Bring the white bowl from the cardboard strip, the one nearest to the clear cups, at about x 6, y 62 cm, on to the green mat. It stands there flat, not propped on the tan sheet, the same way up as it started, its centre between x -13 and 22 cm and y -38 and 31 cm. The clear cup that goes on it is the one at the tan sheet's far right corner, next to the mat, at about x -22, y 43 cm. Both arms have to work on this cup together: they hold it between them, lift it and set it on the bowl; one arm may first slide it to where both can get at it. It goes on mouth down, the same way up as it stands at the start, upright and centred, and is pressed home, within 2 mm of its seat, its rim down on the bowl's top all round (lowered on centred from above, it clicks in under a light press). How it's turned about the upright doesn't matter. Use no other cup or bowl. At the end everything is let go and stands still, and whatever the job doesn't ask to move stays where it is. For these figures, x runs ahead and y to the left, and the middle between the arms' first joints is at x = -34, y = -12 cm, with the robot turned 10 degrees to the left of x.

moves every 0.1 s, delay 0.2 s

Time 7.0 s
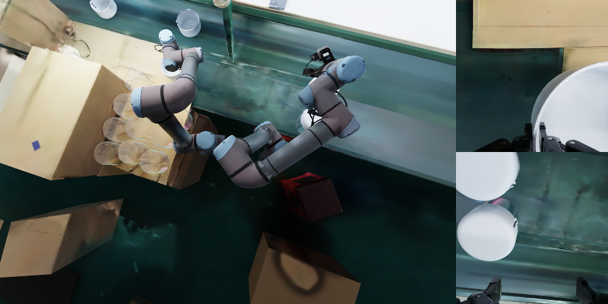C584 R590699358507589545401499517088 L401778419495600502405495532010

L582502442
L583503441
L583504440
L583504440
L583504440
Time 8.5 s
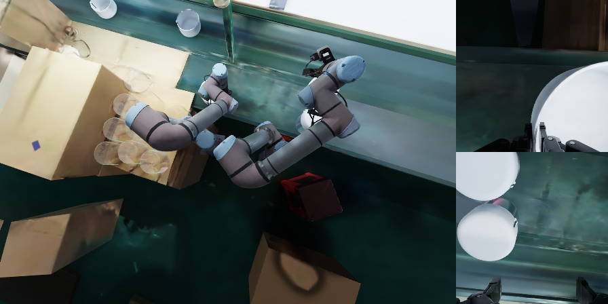C584 R590699358507589545401499517088 L471782371495600502405494532010

L506515496
L503510498
L501506499
L500504500500500500520
L500502500500500500520
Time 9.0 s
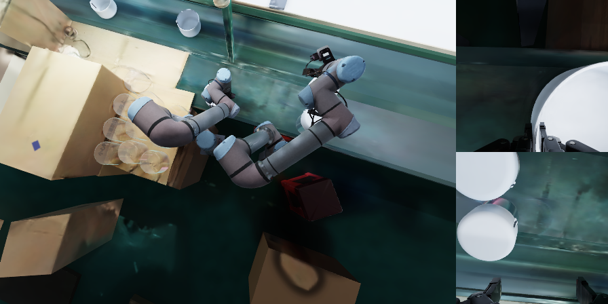C584 R590699358507589545401499517088 L475787368495600502405495532010

L500501500500500500520
L500501500500500500520
L500501500500500500515
hold
hold
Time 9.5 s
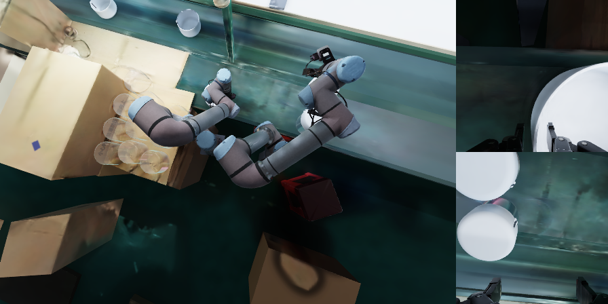C584 R590699358507589545401499517088 L475788368495600502405495532030

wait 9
R494502500499501500460 L500497500
R488504500499502501460 L500494500
R471509500497505502460 L500485500
R456514500495507503490 L501477501
R433521500493510505460 L499466500
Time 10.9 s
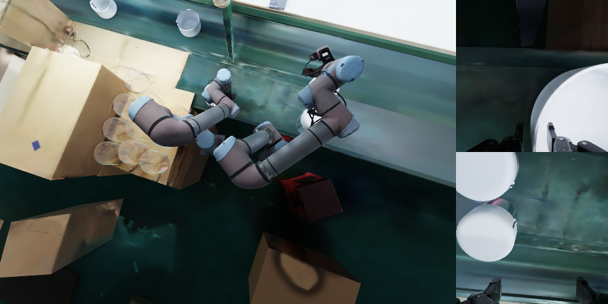C584 R589699358507589545402499518081 L475788368495600502405494532030

R416526500491513506460 L497457500500501499500
R401530500490516508472 L489449498501503499490
R392533500489517508472 L481444497501504498490
R387535500488518508482 L469442494502507497490
R384536499488518508500 L458441491503509496490
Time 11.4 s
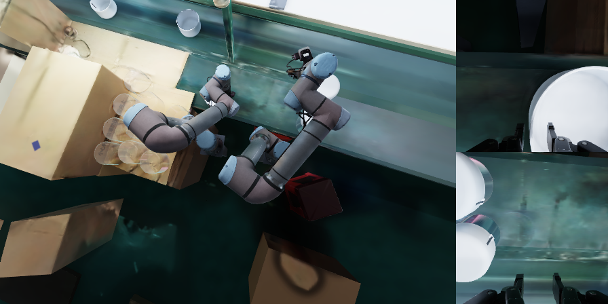C584 R569705358506593537404495528031 L474778368495600502406495533030

R382536499488519508500 L446443488504512495500
R381536499488519508500 L436445485505514495500
R380535499488519508500 L428451483505515494500
R380536499488519508500 L423456482505516494500
R380536499487519509500 L418464481506517494500
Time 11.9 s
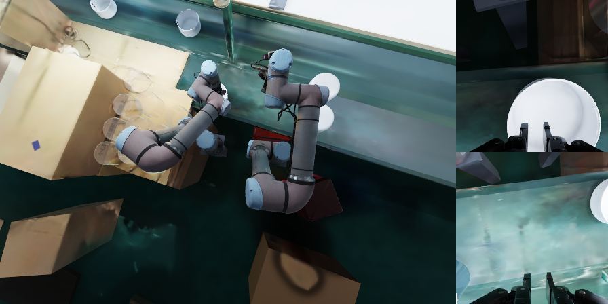C584 R534716358503597524412491547020 L460761365499600505409497542020

R380536499487519509500 L416471480506518494500
R380536499487518509500 L413481480506519494500
R379536499487518509500 L411489479506520493500
R379537499488518509500 L409495479506520493500
R379537499488519509500 L408499479507520493500
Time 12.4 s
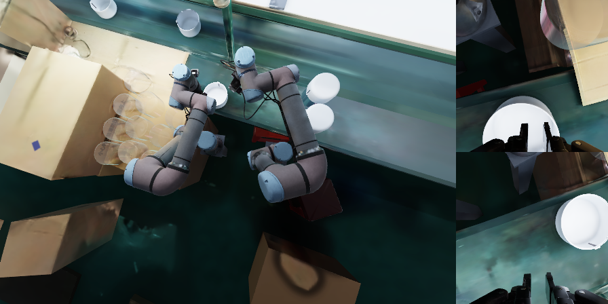C584 R495728359496599510425491566020 L433750359508599510420501560020

R379537499488519509500 L407501479507520493500
R379537499487519509500 L406502478507520493500
R380536500487518509500 L406503478507520493500
R380536501487518508500 L406504478507520493500
R385535506489516507500 L409504479507519493500
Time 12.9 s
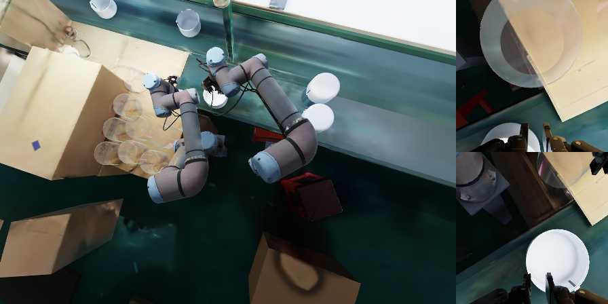C584 R463737359489599500439493579020 L409750353517598513433502574020

R390535511490515507500 L412504479507518493500
R405531517492511505500 L423504481506516494500
R419528520494508504500 L432504484505514495500
R440521520496505503500 L448503487504511496500
R456516518498503502500 L461502491503508497500
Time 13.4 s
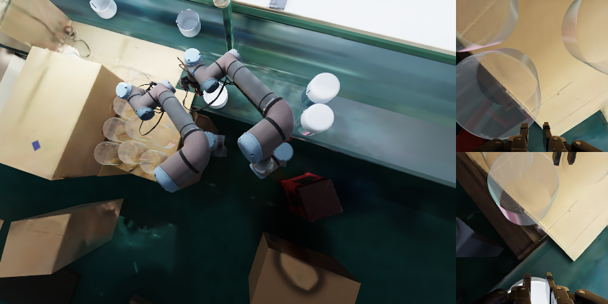C584 R427748362480598490453499588020 L380751347527595515450501587020

R472511513 L475501494502505498500
R484507508 L485501497501503499500
R491504505 L492500498
R496502502 L496500499
R498501501 L498500500
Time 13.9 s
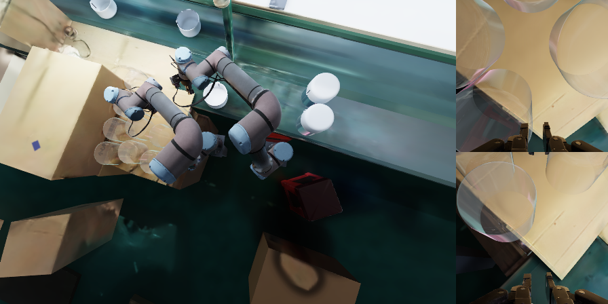C584 R417752366478597489456500590020 L371752345531594515456500590020

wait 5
R500500493500503500500 L499500497500502500500
R500500486500505500500 L498500495500505500500
R501500468500512500500 L497500488500512500500
R503499451500518500500 L495500482500518500500
R504499436500524499500 L494500477500524500500
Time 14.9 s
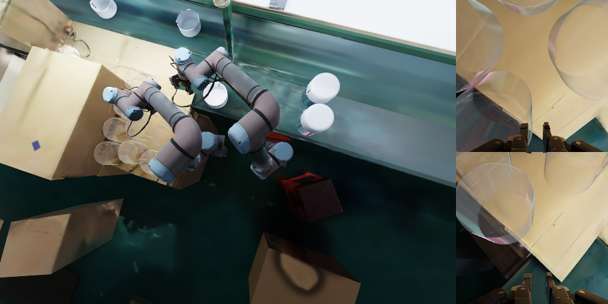C584 R416753365478597490458500591020 L370752344531594514458500591020

R504499426500528500500 L493500473500528500500
R505499421500529500500 L493500471500529500500
R505499420500530500500 L492500471500530500500
R505499432500525500500 L493500475500525500500
R504499445500521500500 L495500480500521499500
